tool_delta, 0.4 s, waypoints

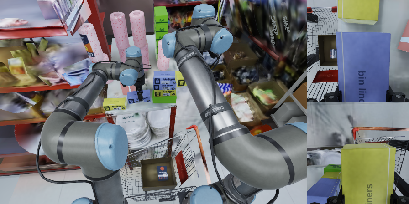R 164 558 618, 0 100 -1, 7 -1 -100, 57. L -102 753 670, 0 100 0, -12 0 99, 55. Camera 830, -2 77 64, 100 3 0

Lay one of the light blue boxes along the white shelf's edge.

R500500500500500500460 L500500538500500500460
